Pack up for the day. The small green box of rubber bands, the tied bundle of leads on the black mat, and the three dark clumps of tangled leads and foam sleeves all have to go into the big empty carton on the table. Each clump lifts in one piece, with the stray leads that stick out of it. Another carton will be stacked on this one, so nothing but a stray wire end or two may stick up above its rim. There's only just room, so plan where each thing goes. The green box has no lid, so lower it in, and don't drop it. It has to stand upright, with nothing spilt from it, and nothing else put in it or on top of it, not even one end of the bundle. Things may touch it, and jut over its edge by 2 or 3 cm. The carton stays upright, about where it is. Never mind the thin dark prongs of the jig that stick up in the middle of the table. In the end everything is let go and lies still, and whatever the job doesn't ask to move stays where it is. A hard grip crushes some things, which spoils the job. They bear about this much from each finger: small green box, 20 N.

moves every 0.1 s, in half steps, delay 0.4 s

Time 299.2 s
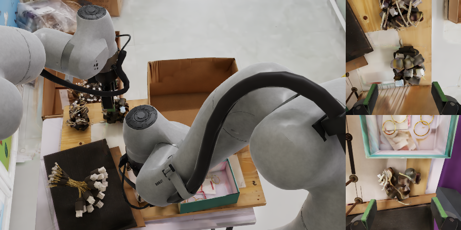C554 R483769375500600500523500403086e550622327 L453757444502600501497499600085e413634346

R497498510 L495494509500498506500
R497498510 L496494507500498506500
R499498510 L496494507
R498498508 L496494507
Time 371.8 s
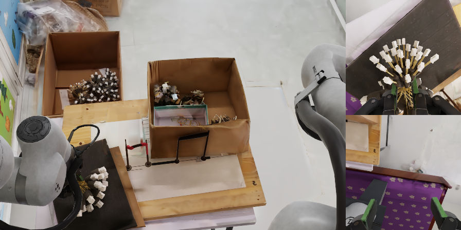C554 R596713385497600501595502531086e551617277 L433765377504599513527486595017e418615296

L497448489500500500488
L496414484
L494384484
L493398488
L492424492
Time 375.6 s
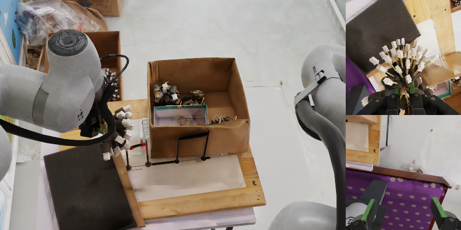C554 R596713385497600501595502531086e551617277 L455719395500599515518485597011e418616277

L585516579501496496490
L584516580501496496490
L579516577501496496490
L583518578501496496490
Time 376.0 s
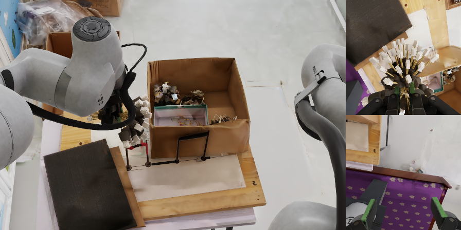C554 R596713385497600501595502531086e551617277 L466719403501599514516486598011e422615289

L585520579499496496490
L580520573
L582520574499496496490
L582520574
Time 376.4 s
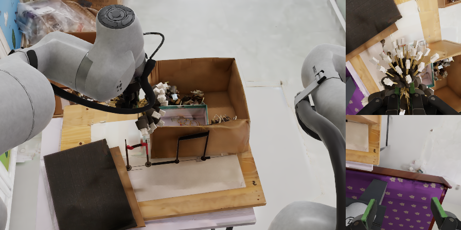C554 R596713385497600501595502531086e551617277 L476719412501599515513485598011e425615300

L577520568496496499490
L579520569496496499490
L582520572
L577522568496496499490
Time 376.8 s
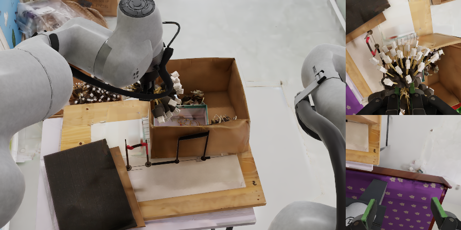C554 R596713385497600501595502531086e551617277 L486719421502599517511483598011e428617312

L581522569496496499490
L584524572498496499490
L579524569
L582526572498496499490
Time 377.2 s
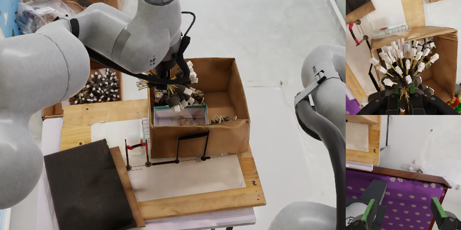C554 R596713385497600501595502531086e551617277 L495719430502599517508483598011e431621322

L584526574
L578526571498496499490
L573528567
L564530561498496501490
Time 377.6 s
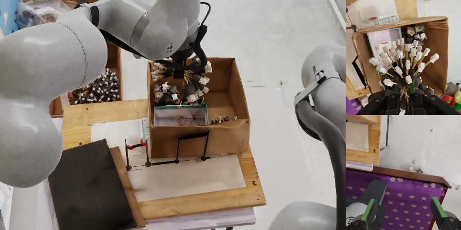C554 R596713385497600501595502531086e551617277 L505719438502598517505483598011e436627332

L558528555
L551528549
L545528541
L535528532
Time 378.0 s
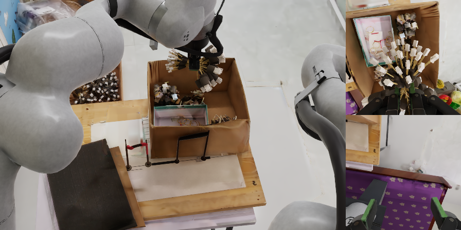C554 R596713385497600501595502531086e551617277 L515719446502599517503483598011e441634341

L530528527
L527526524499500502490
L527526522
L528526520
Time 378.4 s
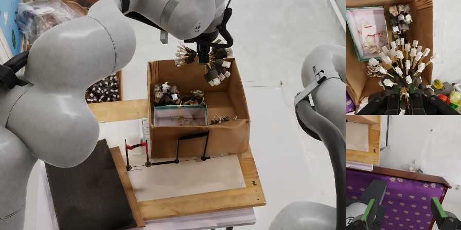C554 R596713385497600501595502531086e551617277 L520719451502599516501484599011e445640346

L528528520
L524528517
L521528514
L516528510
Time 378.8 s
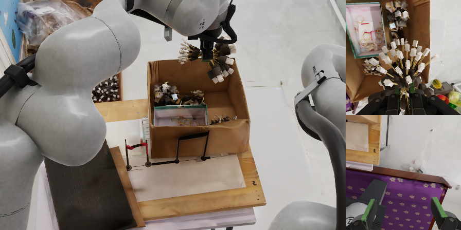C554 R596713385497600501595502531086e551617277 L523719454502599516500484599011e447644349

L512528507
L511526505
L511526505
L512524503
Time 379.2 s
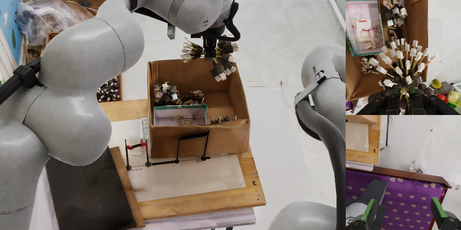C554 R596713385497600501595502531086e551617277 L525719456502599516500484599011e449646350

L510518503
L503508503
hold
L497496503
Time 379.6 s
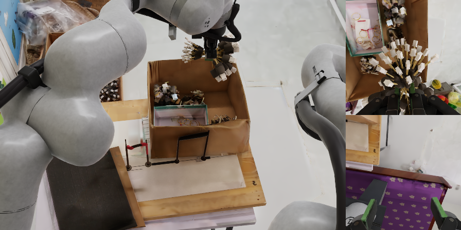C554 R596713385497600501595502531086e551617277 L525721456501599516500484599011e450648351

L496494501
hold
hold
hold
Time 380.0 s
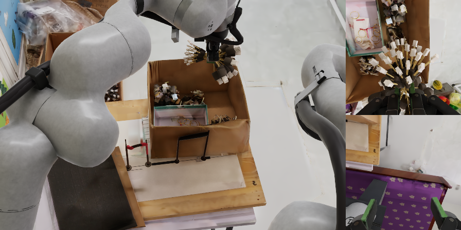C554 R596713385497600501595502531086e551617277 L526723456501599516500484599011e451649351

hold
hold
hold
hold
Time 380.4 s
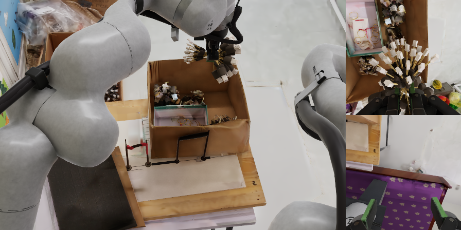C554 R596713385497600501595502531086e551617277 L526722457501599516501484599011e451649351

hold
L499500496
L499500496
L501500496
L499520496501502496490
L499540496504502493490
L501564498504504493490
L500582500504502493490
L502592499503502495490
L506598502503502495490
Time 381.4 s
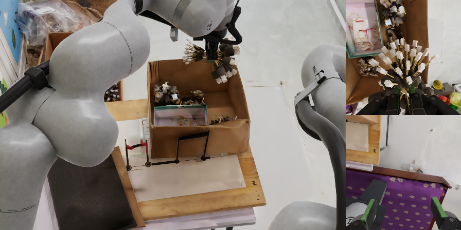C554 R596713385497600501595502531086e551617277 L526723457501599516501484599011e451649351

L507578506
L508580510
L508584515505498497490
L508570517505498497490
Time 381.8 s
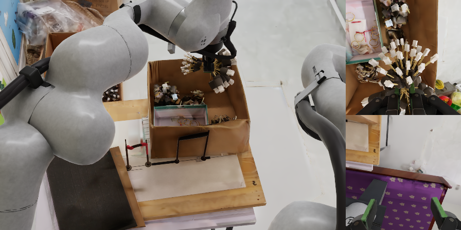C554 R596713385497600501595502531086e551617277 L525735456503599517503483599011e449649352

L508574517505496497490
L508568517505496497490
L510564517507496498490
L507562512504496499490
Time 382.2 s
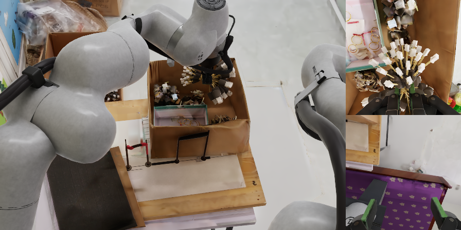C554 R596713385497600501595502531086e551617277 L525746454504599516504484599011e450651353

L506570508
L507574504
L508574502
L511552511504494499490
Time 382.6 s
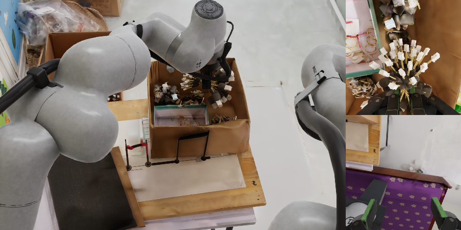C554 R596713385497600501595502531086e551617277 L525751456505598517504483598011e450653355

L510534515507494498490
L512524518507494498490
L510524517507494498490
L510526517507494498490
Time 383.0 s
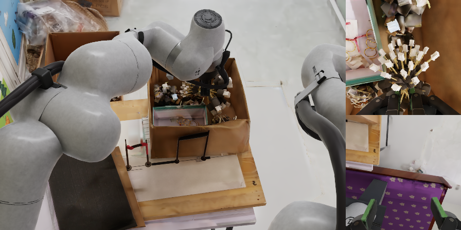C554 R596713385497600501595502531086e551617277 L524760454504599515505485599011e451656356

L510524515507494498490
L510520515506494500490
L510514515506494500490
L510512515506494500490
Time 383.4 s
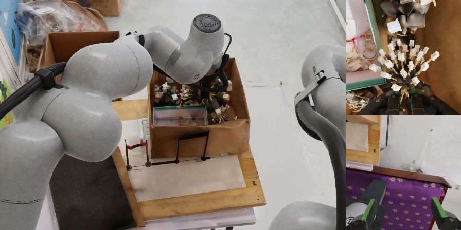C554 R596713385497600501595502531086e551617277 L524762455505599515505484599011e451657357

L510510515506494500490
L510510515506494500490
L511510513506496500490
L510508511
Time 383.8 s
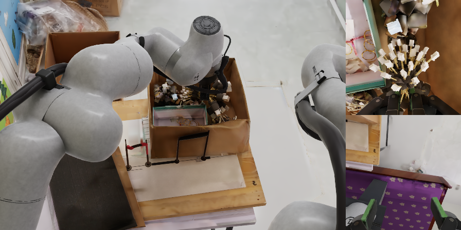C554 R596713385497600501595502531086e551617277 L524764455505599515505484599011e451658357

L506506510
L504504507
L500504506
L499504504
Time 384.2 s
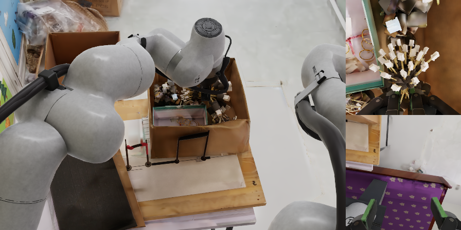C554 R596713385497600501595502531086e551617277 L525765455504598518503482598011e452658357

hold
hold
hold
hold
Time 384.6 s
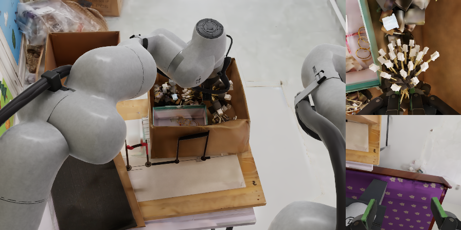C554 R596713385497600501595502531086e551617277 L526765456504598519502481598011e453659357

L498504499508502500490
L498506499519502499490
L499506498525502500490
L498502493527502499490
L494496490519500499490
L490492489511500499490
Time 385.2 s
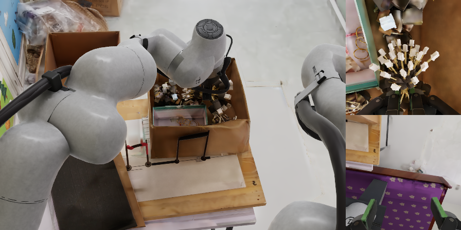C554 R596713385497600501595502531086e551617277 L526765457504598521503479598011e453659357

L490490489
L490490489
L489490489
L489490489
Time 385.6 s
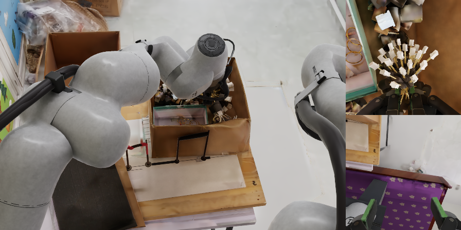C554 R596713385497600501595502531086e551617277 L527767458505595532504468595011e454658355

L490490489
L490492489
L492492492
L495492495
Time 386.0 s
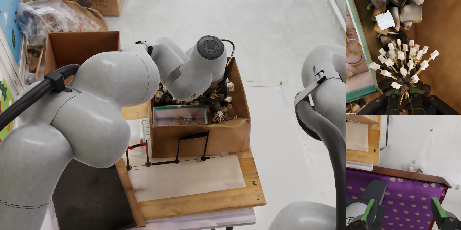C554 R596713385497600501595502531086e551617277 L527767458505594533504467594011e454657355

L499492498
L502494499
L502496499
L502500501
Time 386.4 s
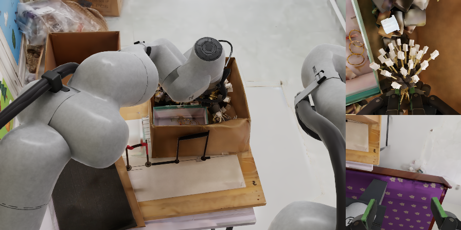C554 R596713385497600501595502531086e551617277 L526767457505594533504467594011e454656354

hold
hold
hold
L502502501500500500523
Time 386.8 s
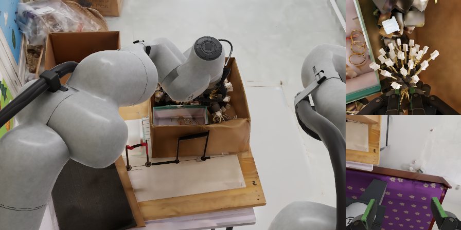C554 R596713385497600501595502531086e551617277 L525766457505594533504466594011e454655354

L502502501500500500523
L502500501500500500523
L500500500500500500515
L500480494500500500507
L498458485
